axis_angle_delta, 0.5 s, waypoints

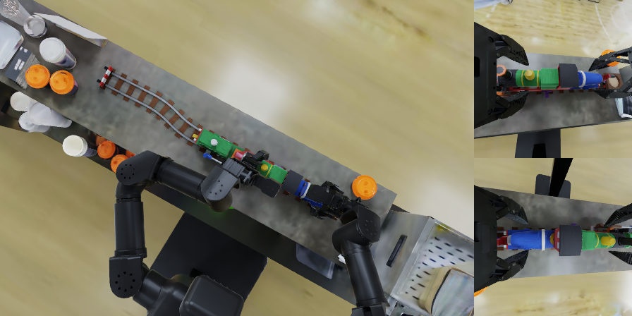R 504 -166 91, -1 26 -97, 100 9 1, 71. L 489 63 122, 26 -25 -93, -96 -6 -26, 70. Camera 389 102 1438, 6 4 -100, 52 -85 0

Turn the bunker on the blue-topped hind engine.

right position: 0.3 0.3 -0.1; rotation: -0.09 1.00 -0.01 16.8; gripper: 6.9
left position: 0.0 0.0 0.0; rotation: -0.18 -0.74 -0.65 0.1
